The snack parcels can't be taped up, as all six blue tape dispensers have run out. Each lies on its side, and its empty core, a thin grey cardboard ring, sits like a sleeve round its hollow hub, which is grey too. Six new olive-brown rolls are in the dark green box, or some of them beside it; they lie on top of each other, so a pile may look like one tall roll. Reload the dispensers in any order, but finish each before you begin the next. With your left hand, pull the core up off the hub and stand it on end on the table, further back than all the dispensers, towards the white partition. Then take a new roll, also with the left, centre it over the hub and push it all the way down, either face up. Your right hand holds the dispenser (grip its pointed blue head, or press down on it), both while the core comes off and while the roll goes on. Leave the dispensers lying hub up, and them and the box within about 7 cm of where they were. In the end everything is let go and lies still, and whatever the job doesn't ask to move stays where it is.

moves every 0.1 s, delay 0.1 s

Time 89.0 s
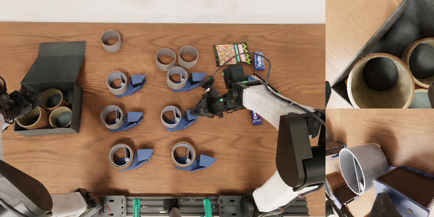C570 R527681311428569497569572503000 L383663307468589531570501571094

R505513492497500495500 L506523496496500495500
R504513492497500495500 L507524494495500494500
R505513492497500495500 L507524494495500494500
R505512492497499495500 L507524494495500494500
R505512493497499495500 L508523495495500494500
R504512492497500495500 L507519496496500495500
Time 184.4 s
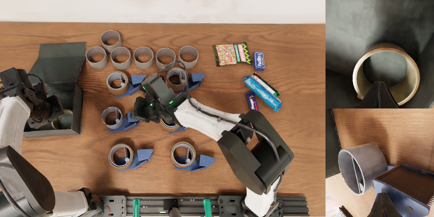C570 R473681308429571504570571494000 L408677306489598518588501548000

R504513495498500496500 L506540496495499498500
R504513495498500496500 L497531504496500498500
R504513495498500497500 L490521512498501499500
R504513496498500497500 L487513516499501498500
R504513495498500497500 L483506520499502497500
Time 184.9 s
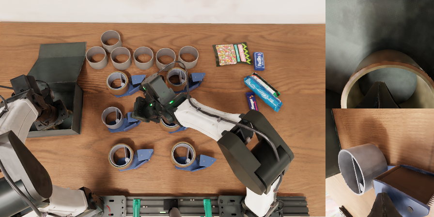C570 R473681308429571504570571494000 L407686306490598515588502548000

R504513495498500497500 L479502523500501497500
R504513495498500497500 L478503523500501497500
R504513495498500497500 L478505524500501497500
R504513495498500496500 L479505524501502497500
R504513495498500496500 L482505523501502497500
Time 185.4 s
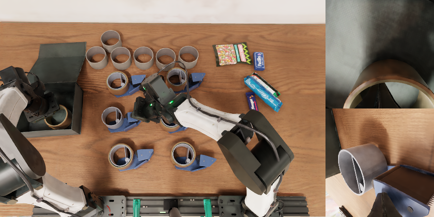C570 R473681308429571504570571494000 L396686314489598515587502549000

R504513495498500497500 L486505522500502497500
R504513496498500497500 L496497510500500497520
R504513495498500497500 L504489499500498497520
R504513495498500497500 L508483494502500497537
R504513495498500496500 L508476497505503499525
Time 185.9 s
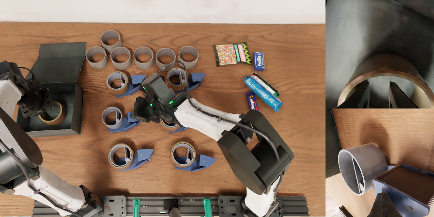C570 R473681308429571504570571494000 L394685315491599513588502548031

R504513495498500496500 L509475500509507501540
R504513495498500497500 L511480501511511502530
R504513496498500497500 L511485501510510502537
R504513495498500497500 L510487500508509501524
R504513495498500497500 L508492500505506500511
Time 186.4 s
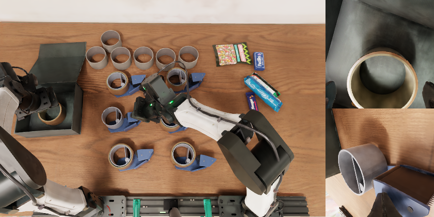C570 R473681308429571504570571494000 L396675315486596526591503541094

R504513495498500497500 L506497501503504499500
R504513495498500496500 L505501502502503498500
R504513495498500496500 L505501502502502497500
R504513495498500497500 L505501502502501497500
R504513496498500497500 L505501502502501497500
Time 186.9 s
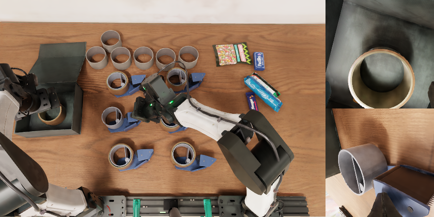C570 R473681308429571504570571494000 L397675314486595527592503538094

R504513495498500496500 L504500502
R504513495498500496500 L502500502
R504513495498500497500
R504513496498500497500
R504513495498500497500
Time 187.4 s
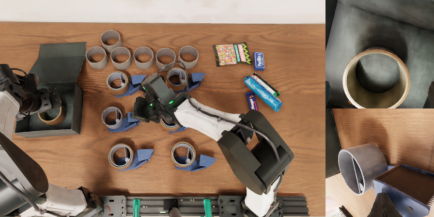C570 R473681308429571504570571494000 L397675315488595529593500538094

R504513495498500497500
R504513495498500496500
R504513495498500496500 L500503496500502501500
R504513495498500497500 L500507492500504501500
R504513496498500497500 L501515492498504500500
R504513495498500496500 L501520494497503498500
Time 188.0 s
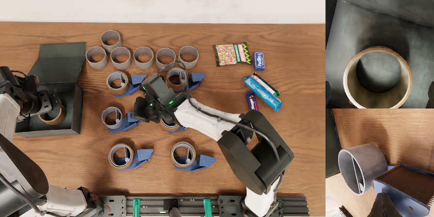C570 R473681308429571504570571494000 L397676313488595530593501536094

R504513495498500497500 L501516499498502499500
R504513495498500497500 L500513500499501499500
R504513495498500496500 L501512500
R504513495498500496500 L502512499497500498500
R504513495498500497500 L502512498497500498500
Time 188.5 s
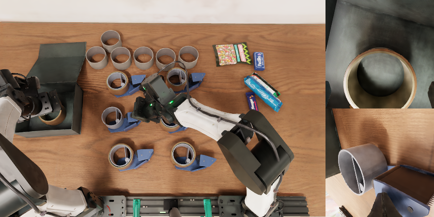C570 R473681308429571504570571494000 L397677314487594532594501535094

R504513496498500497500 L502512498497500498500
R504513495498500496500 L502512498497500498500
R504513495498500497500 L502512498497500498500
R504513495498500497500 L502511498497500498500
R504513495498500497500 L501508499
R504513495498500497500 L501504499
R504513495498500496500
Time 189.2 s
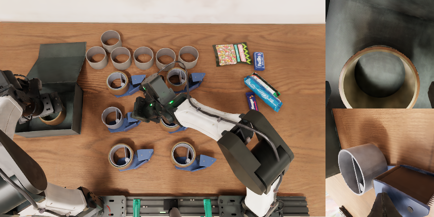C570 R473681308429571504570571494000 L397680314489595529594500535094

R504513495498500496500
R504513495498500497500
R504513496498500497500
R504513495498500497500 L500503501
R504513495498500497500 L500506501
R504513495498500496500 L500510501
R504513495498500496500 L500512500
R504513495498500497500 L500514500
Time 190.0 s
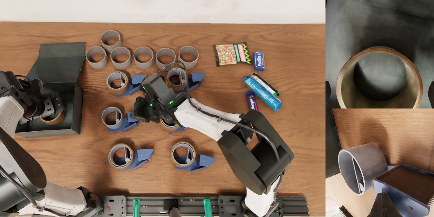C570 R473681308429571504570571494000 L397683314489595530594500535094

R504513496498500497500 L501515499
R504513495498500496500 L501514499
R504513495498500497500 L502512498
R504513495498500497500 L501507499
R504513495498500496500 L501503500
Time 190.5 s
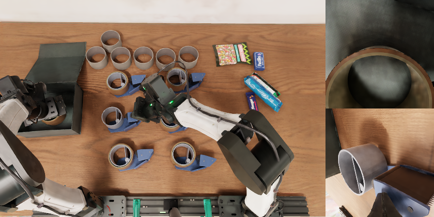C570 R473681308429571504570571494000 L397688313489595529594500535094

R504513495498500496500
R504513495498500497500
R504513496498500497500
R504513495498500497500
R504513495498500497500
R504513495498500496500
R504513495498500496500
R504513495498500497500
R504513496498500497500
R504513495498500496500
R504513495498500497500
R504513495498500497500 L498497501501500501474
R504513495498500497500 L497495503501500501474
R504513495498500496500 L496488506502500502483
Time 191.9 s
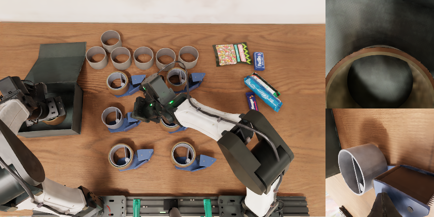C570 R473681308429571504570571494000 L397688313489595529594500535086

R504513495498500496500 L493481510504501503483
R504513495498500497500 L494473508504500502483
R504513496498500497500 L494464508503500502490
R504513495498500496500 L494452509504500502490
R504513495498500497500 L492440513506500504490
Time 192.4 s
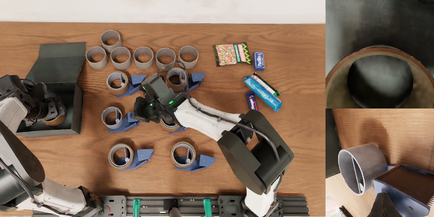C570 R473681308429571504570571494000 L398684312492597525594499535086

R504513495498500497500 L490432515508500505490
R504513495498500496500 L490431515508500505490
R504513495498500496500 L495436514507499505490
R504513495498500497500 L499440513507498506490
R504513496498500497500 L513455504505498505490
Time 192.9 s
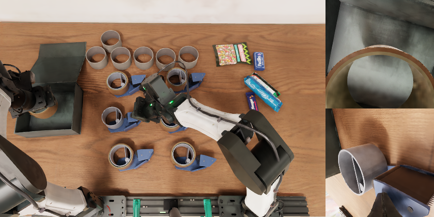C570 R473681308429571504570571494000 L396668315491596526594499535086

R504513495498500497500 L525468497503499505490
R504513495498500496500 L525475497505513505490
R504513495498500496500 L520482496506526505490
R504513495498500497500 L525487494505539505490
R504513496498500497500 L536487495506549505490
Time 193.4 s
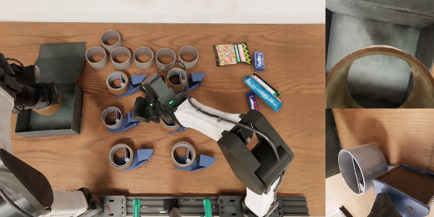C570 R473681308429571504570571494000 L405662314494595531599501517086

R504513495498500496500 L546486493507554505490
R504513495498500496500 L553486491507556505490
R504513495498500497500 L559487490508558505490
R504513496498500497500 L560488489509557505490
R504513495498500496500 L560488488509557505490
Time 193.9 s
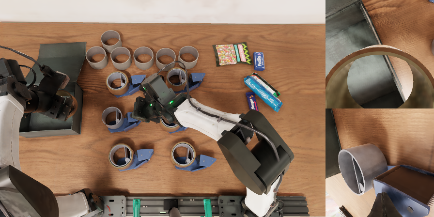C570 R473681308429571504570571494000 L425661310515594532584505447086

R504513495498500496500 L559488488509557505490
R504513495498500497500 L553487493510557505490
R504513496498500497500 L547487498511556504490
R504513495498500497500 L536488500511552505490
R504513495498500497500 L528488502511549505490
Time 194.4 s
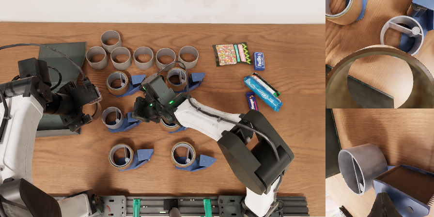C570 R473681308429571504570571494000 L442660307529593523537511408086

R504513495498500496500 L525497501508538503490
R504513495498500496500 L527505499506529501490
R504513495498500497500 L529516498504517499490
R504513496498500497500 L529528496502508497490
R504513495498500497500 L521527491499503497490
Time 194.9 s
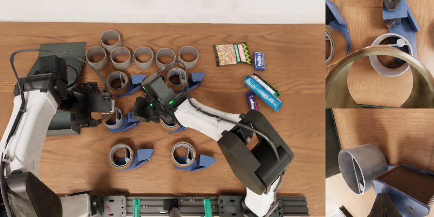C570 R473681308429571504570571494000 L452667307532593518502519402086

R504513495498500497500 L513519490498501497490
R504513495498500496500 L508508493498499497490
R504513495498500496500 L507502496499499497490
R504513495498500497500 L507499498499500497490
R504513496498500497500 L506498498
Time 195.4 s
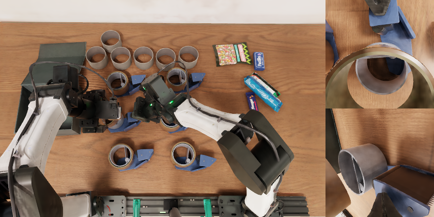C570 R473681308429571504570571494000 L453671306533593517502517402086

R504513495498500496500 L507498498
R504513495498500496500 L507497498
R504513495498500497500 L506498498
R504513496498500497500 L503498498
R504513495498500497500 L502498498
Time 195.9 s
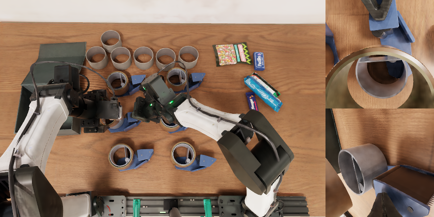C570 R473681308429571504570571494000 L454671306535592517502517401086

R504513495498500496500
R504513495498500496500
R504513495498500497500
R504513496498500497500
R504513495498500496500 L501502500503499502490
R504513495498500497500 L502506501505499503490
R504513495498500497500 L501512498503499503490
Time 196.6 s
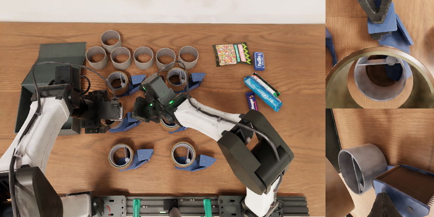C570 R473681308429571504570571494000 L456672305535592518502518402086

R504513495498500496500 L498515498500499503490
R504513495498500496500 L496511498
R504513495498500497500 L495507500
R504513496498500497500 L495505501
R504513495498500496500 L495505502
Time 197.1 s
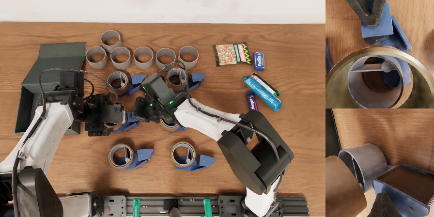C570 R473681308429571504570571494000 L456675304535592518503518402086

R504513495498500497500 L495505502
R504513495498500497500 L495505502
R504513495498500496500 L496505500
R504513495498500496500 L497504500
R504513495498500497500 L498503500
R504513496498500497500
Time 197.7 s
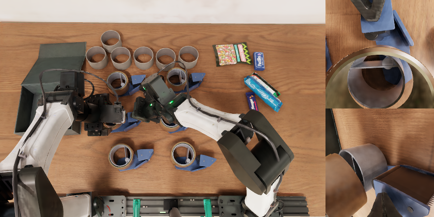C570 R473681308429571504570571494000 L455676304533593518503518402086

R504513495498500496500
R504513495498500497500
R504513495498500497500
R504513495498500496500 L502503504502500498490
R504513495498500496500 L503506508503500498490
R504513495498500497500 L505508506502500497490
R504513496498500497500 L507508504501501495490
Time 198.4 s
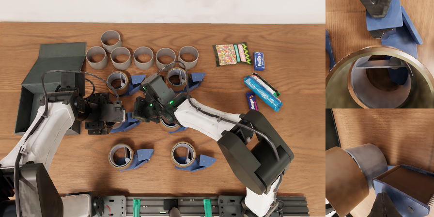C570 R473681308429571504570571494000 L455678306532592520503521402086

R504513495498500496500 L503504507499500498490
R504513495498500496500 L500501510496500500490
R504513495498500497500 L500502510493500501490
R504513496498500497500 L500503510491500502490
R504513495497500496500 L500507510490500502490
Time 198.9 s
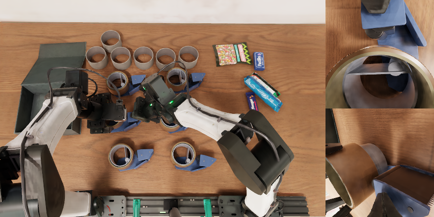C570 R473681308429571504570571494000 L455683307532594510503509400086

R504513495498500496500 L500509511490500502490
R504512496498500497500 L499513506493500501490
R504512496498500497500 L499514501
R504513495498500497500 L500505501
R504513495498500497500 L500500499
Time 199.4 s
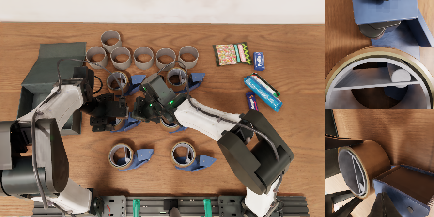C570 R473681308429571504570571494000 L455688307532595501503500400086

R504513495497500496500
R504513495497500496500
R504512496498500497500
R504512496498500497500
R504513496498500497500
R504513495498500497500
R504513495498500496500
R505513495498500496500
R504513495498500497500
R504513496498500497500
R504513495498500496500
R504513495498500496500
R504513495498500497500
R502508497499500498500 L500498501500500500514
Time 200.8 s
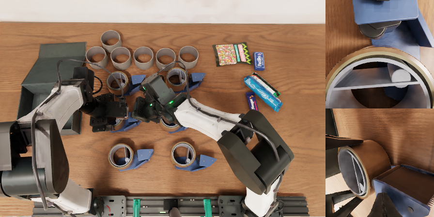C570 R473681308429571504570571494000 L455688307532595501503500400086

R500504498499499499500 L500496503500500500510
R494489503502498503500 L500490508502500500508
R488474507505497507500 L499484513505500500500
R486466509506496509500 L500475513504500500500
R485458510507496510500 L500465512504500500500
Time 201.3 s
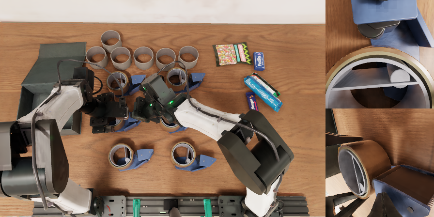C570 R473681308429570504570571494000 L455687306532595499503498400095

R501455507506496508500 L497456515506501500500
R517453503505496505500 L494451516507501501500
R521444503507496506500 L491446514508501501500
R521437508509497509500 L488444511508502501500
R525438512511497511500 L486443510507501501500
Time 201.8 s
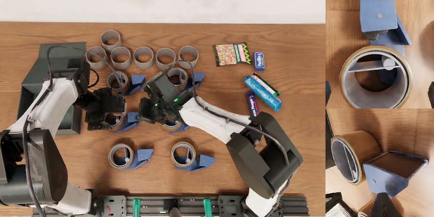C570 R480677306432573500573568493000 L455673306532595497501496400095

R532445511511498510500 L483444510506499501500
R542453514510509508500 L487458509506499501500
R545457517510519507500 L491471508506500501500
R556458516510524507500 L494480506505500501500
R568461515509526505500 L494483507505500501500
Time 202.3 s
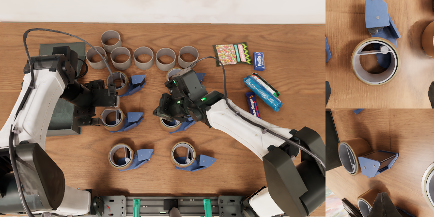C570 R498670308431571513570570485000 L453663306532595496502496400095

R576463511508524505500 L494484508505500501500
R575464508508520505500 L494484508505500501500
R575468506507520505540 L494484508505499501500
R575471505508519504540 L494485508505499501500
R575472509509519503540 L495488506505500501500
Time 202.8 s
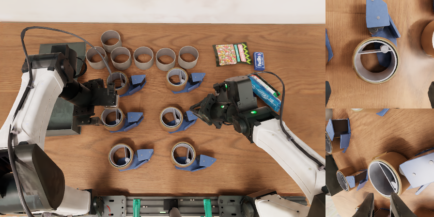C570 R537667309442573537558569456044 L452660307532595499502498400095

R576472513510519501540 L497492503503500500500
R569475512509518500540 L499495502
R563478509508517500527 L500498501
R542478506508512500512
R526478504508507500500
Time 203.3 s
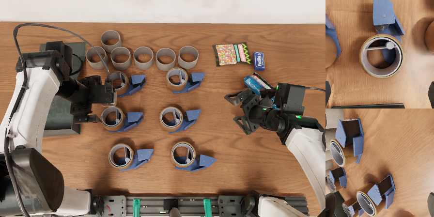C570 R562667311455574550544567440095 L451659308531595501502500400095

R510477504509501500500
R505477505509499500500
R502476505510498499500
R502476506510498499500
R502476506510498499500
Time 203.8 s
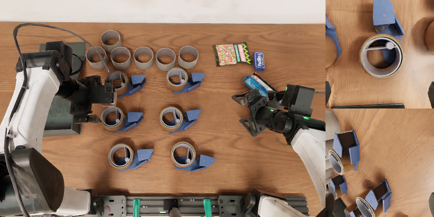C570 R565667311456575550542566438095 L451659308531595501502500400095

R502476506510498500500
R501479506509499500500
R500485505506499500500
R500490505504499500500
R501493505
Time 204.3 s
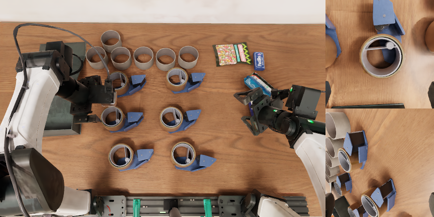C570 R565663311455571554543570443095 L451659308531595501502500400095

R502494505
R502495504
R501497503
R500499501
R500499501
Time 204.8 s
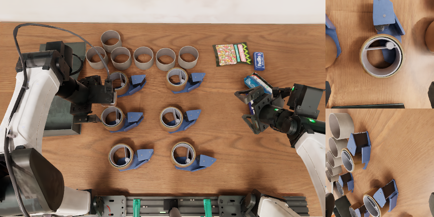C570 R565662312455571555543571444095 L451659308531595501502500400095

hold
hold
hold
hold
hold
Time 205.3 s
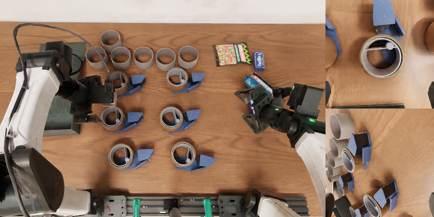C570 R565662312455570555543571444095 L451659308532595501502500400095

hold
hold
hold
hold
hold
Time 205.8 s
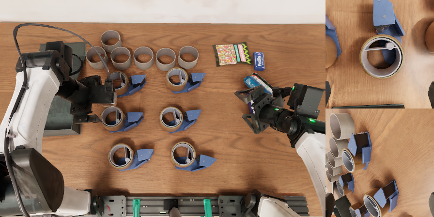C570 R565662312455570555543571444095 L451659308532595501502500400095

done
